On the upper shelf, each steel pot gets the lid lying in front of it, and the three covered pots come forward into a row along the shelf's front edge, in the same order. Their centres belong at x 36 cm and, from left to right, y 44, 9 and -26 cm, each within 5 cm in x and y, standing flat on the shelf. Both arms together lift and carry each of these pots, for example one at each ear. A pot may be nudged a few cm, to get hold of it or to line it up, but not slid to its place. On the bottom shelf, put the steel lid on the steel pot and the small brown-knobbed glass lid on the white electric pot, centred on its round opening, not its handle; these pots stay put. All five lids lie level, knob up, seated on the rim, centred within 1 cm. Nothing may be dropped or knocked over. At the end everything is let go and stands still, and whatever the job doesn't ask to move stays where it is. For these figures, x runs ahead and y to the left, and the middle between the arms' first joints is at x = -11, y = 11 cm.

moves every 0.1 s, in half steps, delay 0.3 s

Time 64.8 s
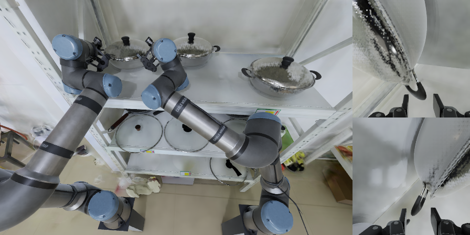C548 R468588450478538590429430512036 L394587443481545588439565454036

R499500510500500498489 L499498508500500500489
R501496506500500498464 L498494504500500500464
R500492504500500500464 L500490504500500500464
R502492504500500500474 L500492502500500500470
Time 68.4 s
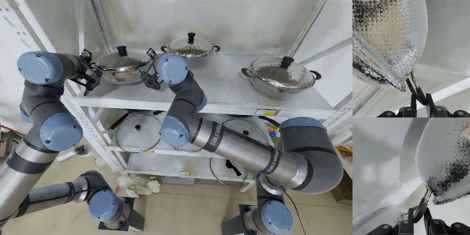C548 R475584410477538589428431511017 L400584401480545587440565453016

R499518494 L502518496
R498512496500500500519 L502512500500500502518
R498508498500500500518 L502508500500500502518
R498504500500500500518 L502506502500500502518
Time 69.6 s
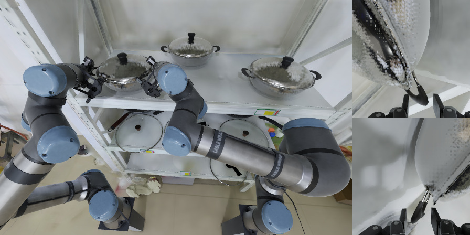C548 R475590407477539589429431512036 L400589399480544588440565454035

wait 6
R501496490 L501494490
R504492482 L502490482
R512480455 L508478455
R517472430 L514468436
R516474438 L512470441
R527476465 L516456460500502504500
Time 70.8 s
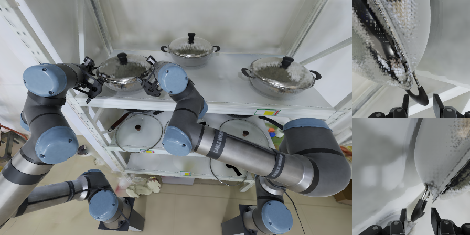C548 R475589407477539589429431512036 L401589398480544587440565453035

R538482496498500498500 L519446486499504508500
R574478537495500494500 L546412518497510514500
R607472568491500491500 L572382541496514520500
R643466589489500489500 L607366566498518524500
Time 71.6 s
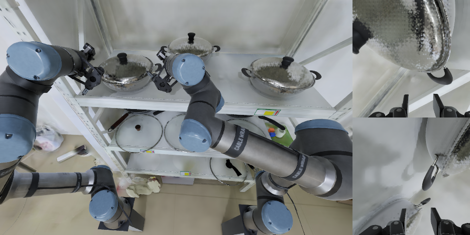C548 R488583407478542588427433514036 L410572395482545588433560456035

R712482598488506485500 L702446613510512519500
R713492600488506485500 L701490621506508518500
R713498602487506485500 L697526627502506518500
R703506605485506485500 L684564631491508513500
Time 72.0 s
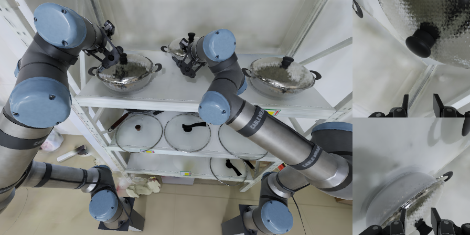C548 R512579420482548586423439518036 L430558407485541590425554462035

R695510608485504487500 L672594634481512508500
R660514595487502489500 L660614633468518499500
R630514580489500491500 L649626630459524492500
R588510554493500495500 L625612610459524488500
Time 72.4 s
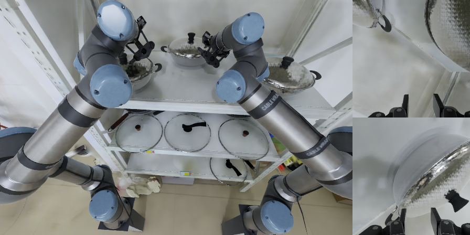C548 R537579432487553584420445523036 L454560422485540591420549465035

R553508533 L601596591462524486500
R528504517 L568566560473518489500
R513504509 L542540536483512494500
R504502504 L522522520492506497500
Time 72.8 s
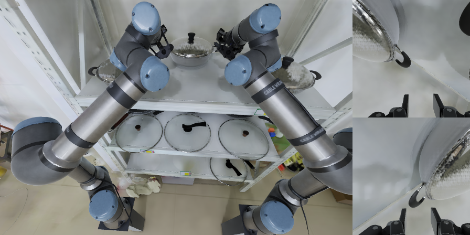C548 R553580442490558581418449526036 L472573437493553585418545465035

L511510511
L505504506
L502502504
hold
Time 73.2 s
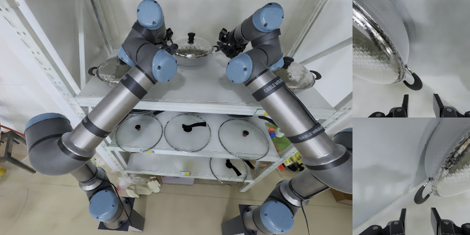C548 R556580444490558581418449526036 L478580442500560580418545466035

hold
hold
hold
hold
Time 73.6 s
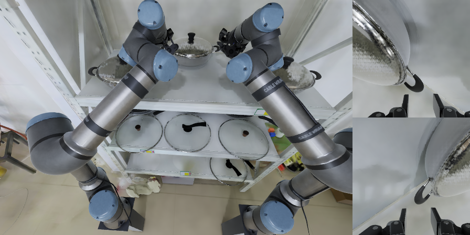C548 R556581444490558581418449526036 L479580443501561579418545466035

R497504506 L499504506
R493510513 L499510512
R487524531 L497524532
R481534548498500500500 L499538548
R482544562 L500546562
R485550570 L499552568
R488544563 L500546562
R493536553 L499540552
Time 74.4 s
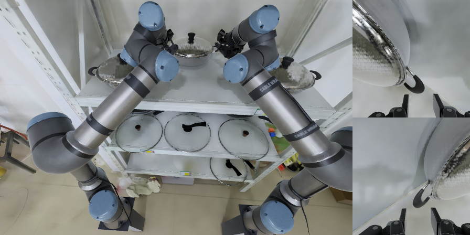C548 R554583447490559580418449526036 L478582446500561580418545466035

R496524537 L500528536
R498514522 L500518522
R499506512500500500489 L501510512498502498489
R501500506500500500489 L501504506498502498489
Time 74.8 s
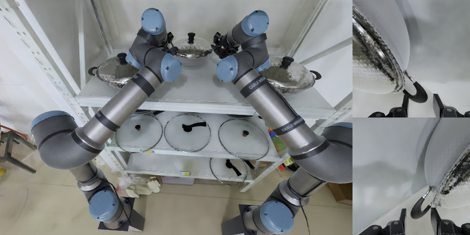C548 R553588454490559580418450527036 L478587453500561580418545466035

R500496504500500500464 L500498502498502498464
R502492502500500500465 L500490500500500500464
R502492500500500500474 L500488498500500500471
R502490498500500500476 L500490496500500500476
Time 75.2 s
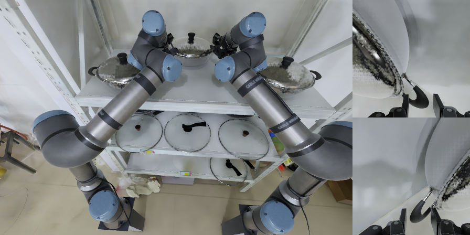C548 R552589456490559580418450527031 L478589456501561579418545466032

R497486494500498500482 L501484494500500500477
R497480492500498500481 L501478492500500500477
R498470476500498500481 L502468476500500500477
R496462462 L500460462
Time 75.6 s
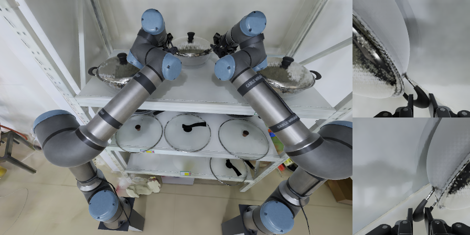C548 R553589457490559580418450527019 L478588456501561579418545466023

R496464456 L500462456
R496464454 L500462454
R495474464 L499472464
R495482474 L499480474
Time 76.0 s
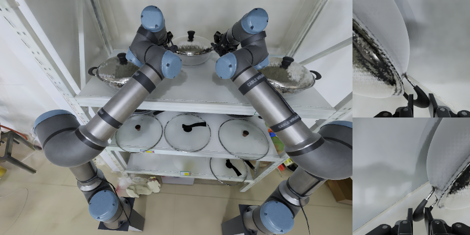C548 R553586456490559580418450527019 L478586454501562579418545466023

R496488482 L500486484
R497492488 L501490488
R497494490 L501492492
R497496492 L501492494
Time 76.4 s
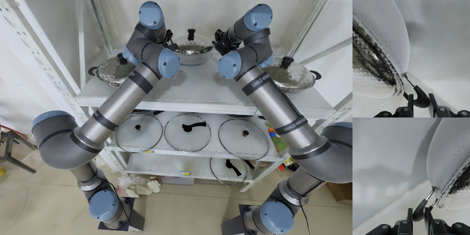C548 R553583452490559580418450527019 L478583451501562579418545466023

R497496492 L501494494
R497496492 L501494494
R502496480 L504492482
R509494465500502500490 L509492469
R521492428500504500490 L520488440502504500490
R530490397500506500490 L532486413502506500490
R537488366500508500490 L537486386502508500490
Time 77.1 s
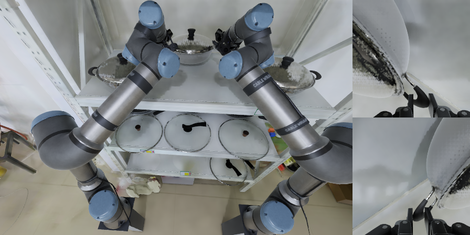C548 R553583451490559580418450527019 L478583450501562579418545466023

R539488345500508500490 L541486367500508500490
R534492334500508500490 L536488354500508500490
R527494327500506500490 L529490344500508500490
R517498324 L519494339500506500490
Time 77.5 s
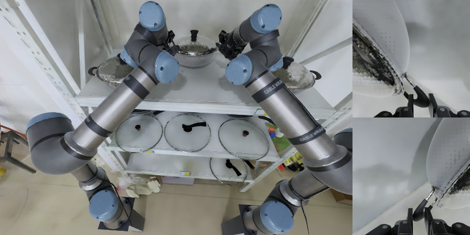C548 R556581440492559580418450529019 L481581441503561579417545468023

R509500324500504500490 L512496336
R503506327 L506502339500504500490
R500510331 L503506341
R499526361 L501520369502504500490
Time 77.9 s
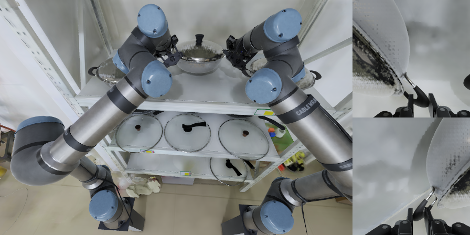C548 R560580420495559581419450531019 L485580423505561579416545470022

R497540392 L500534396
R497548426 L499544428
R497554452 L499550452
R497548470 L501544470
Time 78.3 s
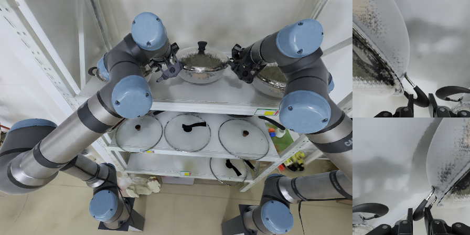C548 R560581401496559581420450532019 L485581405506561579416545471022

R498540480 L500536480
R499526488 L501522488
R497516492 L501512492
R497512494500500500517 L502508496500500500514
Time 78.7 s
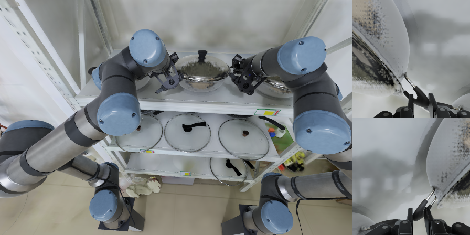C548 R560587394496559581420450532019 L485587398506561579415545472022

R498506496500500500517 L502504496500500500513
R498504496500500500517 L502502498500500500513
R498504496500500500517 L502502498500500500513
R500502498500500500510 L500500498500500500513
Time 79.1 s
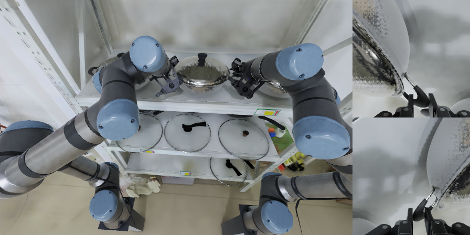C548 R560589393496559581420450532019 L485589398506561579415545472022

hold
hold
hold
hold
